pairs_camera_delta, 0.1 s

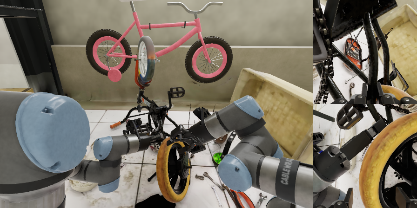R 70 170 629, -68 53 52, 73 59 34, 65. L 31 167 770, 73 4 68, 61 -48 -62, 17. Camera 705, 0 -89 -45

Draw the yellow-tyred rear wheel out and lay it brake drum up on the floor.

R: position x=-5 y=+2 z=-2 rotation rx=+1.8 ry=+3.8 rz=+0.0 grip=+1 | L: position x=+0 y=+0 z=+0 grip=-16
